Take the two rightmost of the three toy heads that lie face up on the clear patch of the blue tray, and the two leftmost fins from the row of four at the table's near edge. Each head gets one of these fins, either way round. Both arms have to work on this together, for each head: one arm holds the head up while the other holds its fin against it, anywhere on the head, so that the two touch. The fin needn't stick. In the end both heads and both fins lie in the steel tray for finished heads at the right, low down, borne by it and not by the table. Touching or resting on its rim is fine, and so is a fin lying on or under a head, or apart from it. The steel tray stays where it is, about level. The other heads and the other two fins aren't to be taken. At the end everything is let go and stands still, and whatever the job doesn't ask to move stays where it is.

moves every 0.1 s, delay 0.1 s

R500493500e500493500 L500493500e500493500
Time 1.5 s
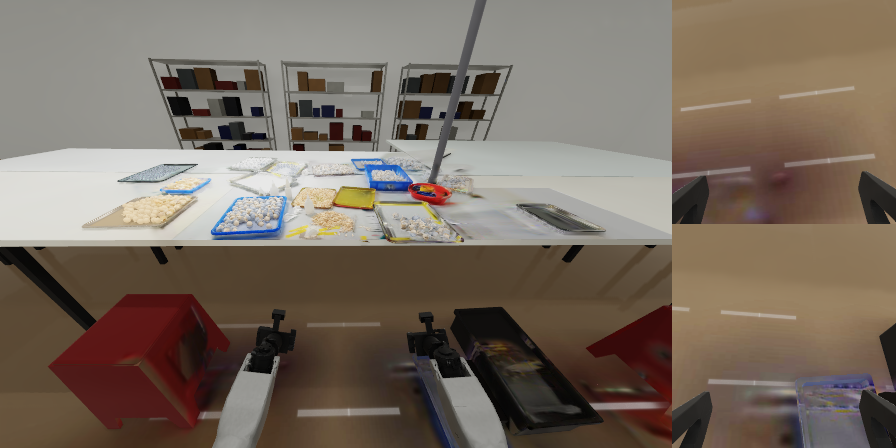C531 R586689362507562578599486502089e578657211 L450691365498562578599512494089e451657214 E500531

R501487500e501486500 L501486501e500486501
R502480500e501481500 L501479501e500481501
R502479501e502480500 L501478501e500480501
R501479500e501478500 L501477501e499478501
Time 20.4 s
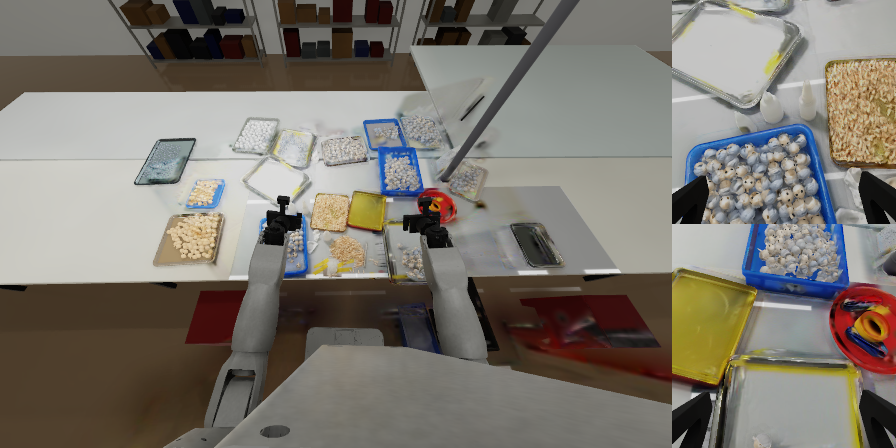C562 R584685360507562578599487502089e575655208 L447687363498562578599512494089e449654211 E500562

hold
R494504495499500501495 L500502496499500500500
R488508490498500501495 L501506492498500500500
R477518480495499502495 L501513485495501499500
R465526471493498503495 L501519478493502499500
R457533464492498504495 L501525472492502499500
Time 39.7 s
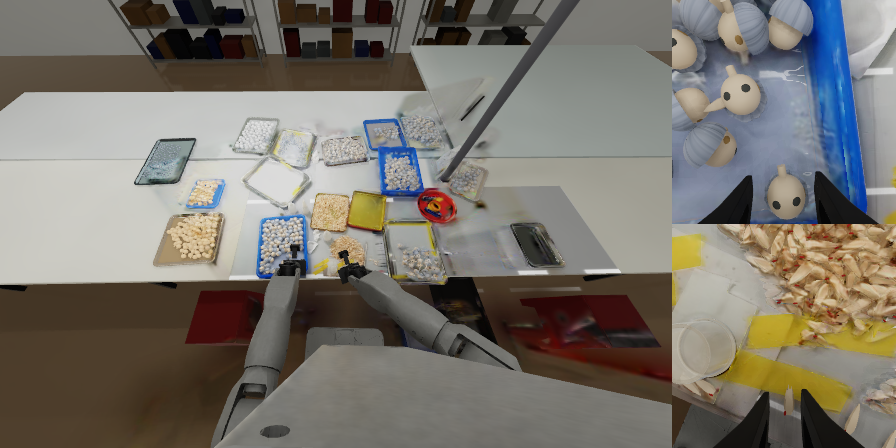C562 R511748317480593532592506539019e588651227 L453745324501592540600500498037e455654201 E500562

hold
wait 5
R500500500 L499500499
R500501500
R500501500500500500495 L500500499500500500495
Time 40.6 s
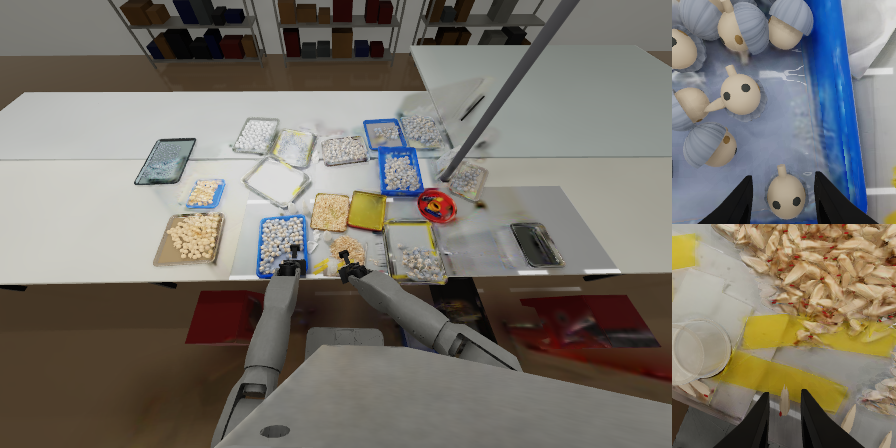C562 R511749317481593532592506539019e588651227 L453745324501592540600500498037e455654201 E500562

R499499500500500500495 L500499500500500500495
R499499501500500500495 L500499499500500500495
R500499501500500500495 L500500499500500500495
R500499500500500500495 L500500499500500500495
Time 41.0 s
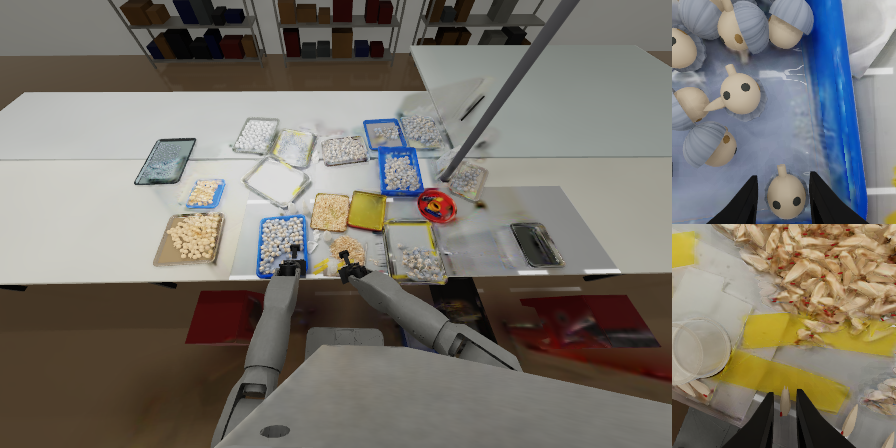C562 R511749317480593532592507539011e588651227 L453745324501592540600500498028e455654201 E500562

R501499501500500500495 L500499500500500500495
R501499501500500500495 L500499500500500500495
R500499500500500500495 L500499500500500500495
R500499500500500500495 L500499499500500500495
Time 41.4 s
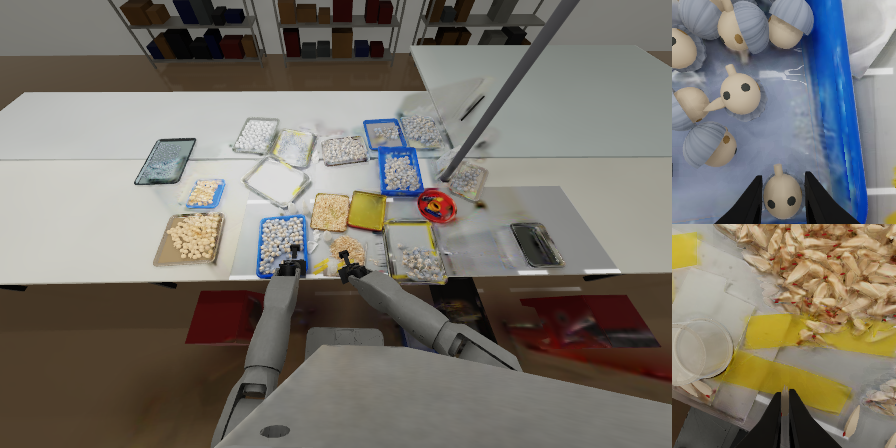C562 R511749317480593532592507539005e588651227 L453745324501592540600500498025e455654201 E500562

R500499500500500500495 L500499500500500500508
R500499500500500500509
hold
hold
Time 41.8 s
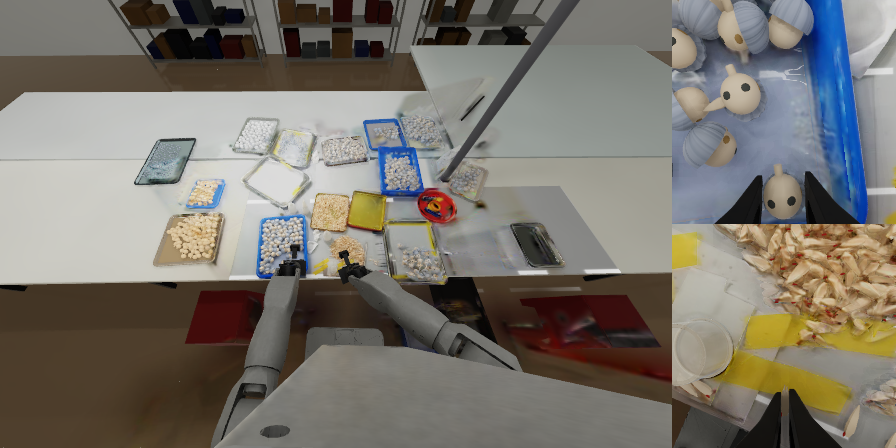C562 R511749317480593532592507539005e588651227 L453745324501592540600500498025e455654201 E500562

hold
R500494500 L500490497
R500489500 L500481495
R502480499 L504465492
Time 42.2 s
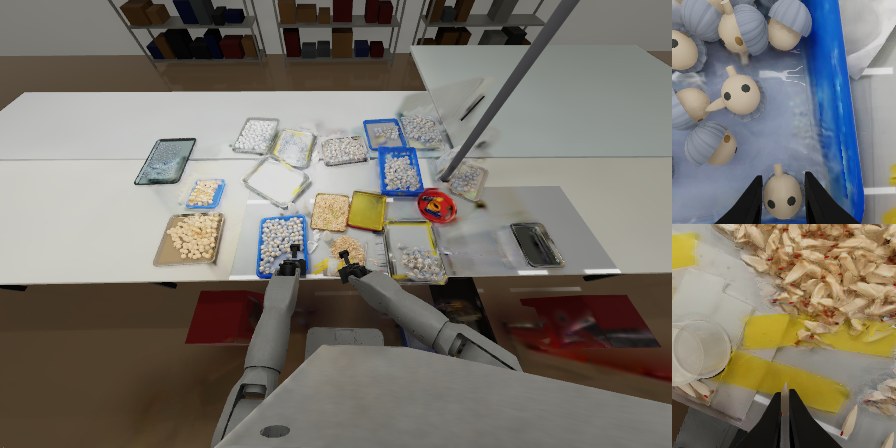C562 R511747317481593533592505539005e589651227 L454742324501591541600500497025e455654199 E500562

R504474500 L507457487
R509479498504495505500 L518464492505511495500
R513487497508491508500e542487502 L530477498510523490500
R526494499511488509500e551482503 L537489501513531488500e432489496
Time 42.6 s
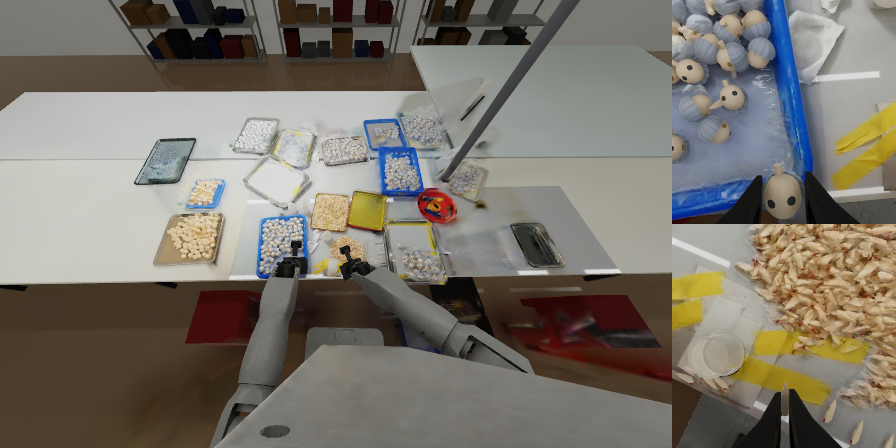C562 R511738318471588537588510546005e598649226 L464728322515588545598492483025e449653193 E500562

R535495505513488510500 L534493504515534489500e431488508
R536492511515488511500 L545494507516538487500e439489521
R533492509514487511500 L553495507517540486500e451491532
R530494506513487511500 L553495511517537487500e469495541
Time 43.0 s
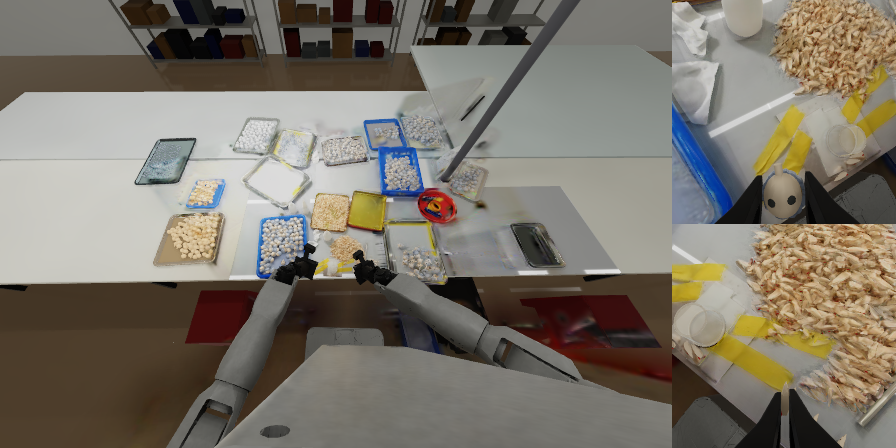C562 R524737319451574546577512563005e614642226 L484727321553572546577482439025e432650198 E500562

R530496504513488511500 L546498514515531490500
R529496503514487511500 L551501516514526491500
R529496503514487511500 L564501514512525490500
R529495505513488511500 L571502511511523490500
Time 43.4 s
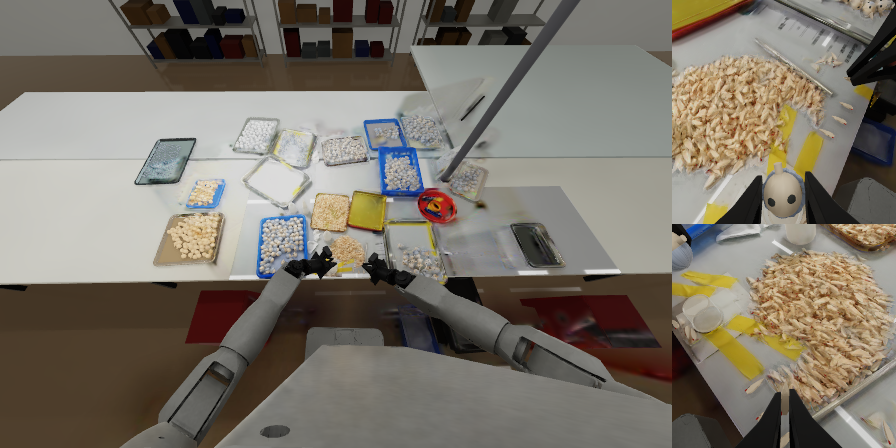C562 R533735320430553548561509579005e622638227 L505729322578555530542488410025e430650215 E500562

R528495506512488511500 L573503511511522490500
R523496505511490509500 L565502511509519491500
R519496505509492508500e493503504 L557502511508516492500
R510496502506494506500 L542499509506512494500
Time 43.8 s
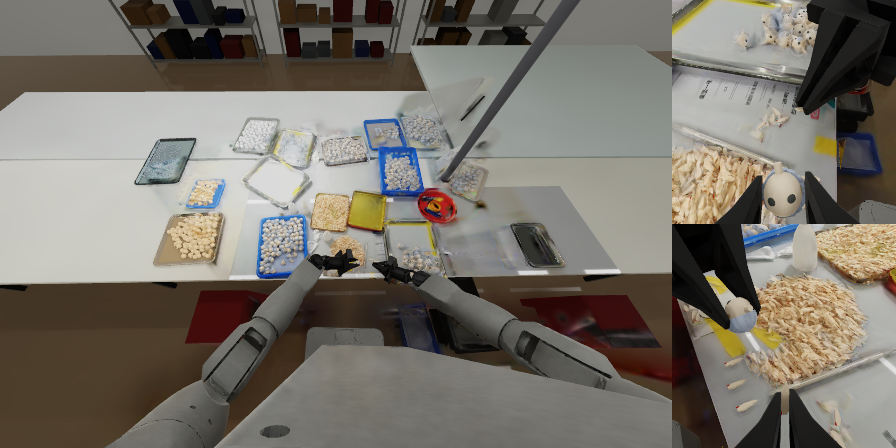C562 R545734322417536543547502588005e623637229 L531732323591541511513497401025e444652231 E500562

R503497501504496504500 L529499508504508497500
R497498497502497503500 L515496506502504498500
R496499498 L503499502
R497498499 L499499502
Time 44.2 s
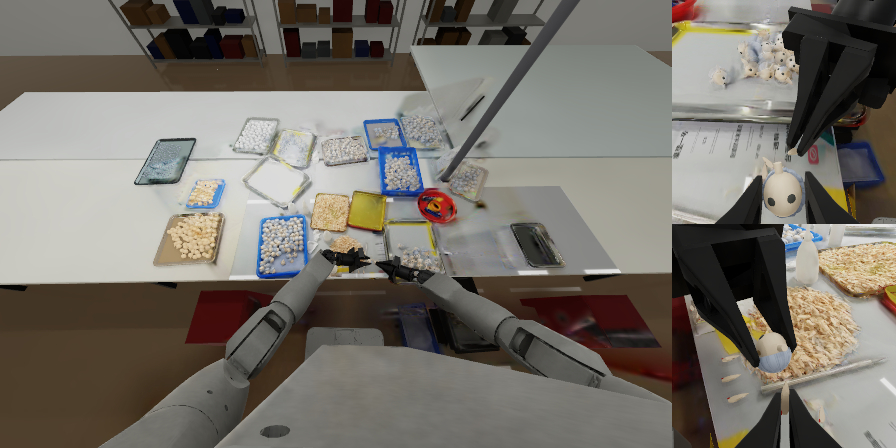C562 R546734322415531542545500590005e621638229 L540732324593537505505499400025e452651239 E500562

R497497499
R497497499
R498497500 L499498501
R498497500 L500498501
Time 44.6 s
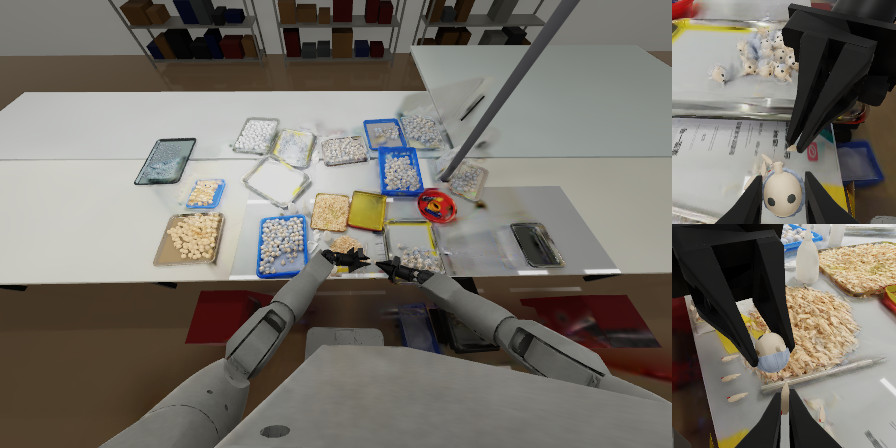C562 R546734322415531542544500590005e621638229 L540732324593538505505499400025e452651239 E500562

R498498500
R499498500
L500498501
L500498500
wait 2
R495497499
R490494499
R489495499
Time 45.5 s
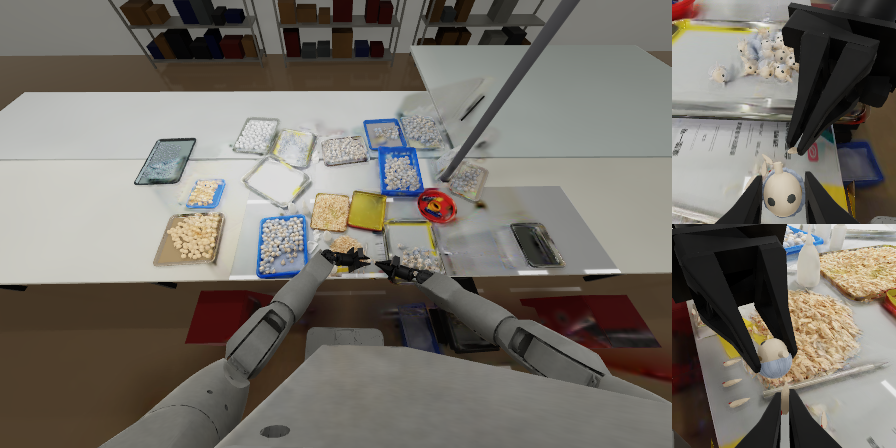C562 R544732323414530542544500590005e621638230 L540732324593537505506499400025e452651239 E500562

R492498499
R494501499
R494501499
R496501500
